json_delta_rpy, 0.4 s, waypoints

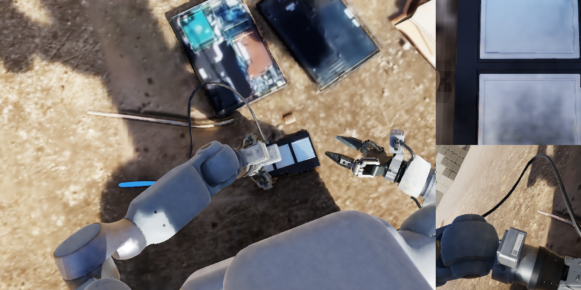R 222 -230 298, 69 70 -19, 31 -52 -80, 101. L 263 -135 8, -2 -50 -86, -100 4 1, 101. Camera 130 62 1452, 15 -6 -99, -35 -94 0

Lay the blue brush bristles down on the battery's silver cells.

{"right": {"position": {"x": 0.2, "y": -0.3, "z": 0.1}, "rotation": {"roll": 0.0, "pitch": 0.0, "yaw": 0.1}}, "left": {"position": {"x": 0.9, "y": 8.4, "z": 29.2}, "rotation": {"roll": 0.1, "pitch": 0.0, "yaw": 0.0}, "grip": 0.96}}
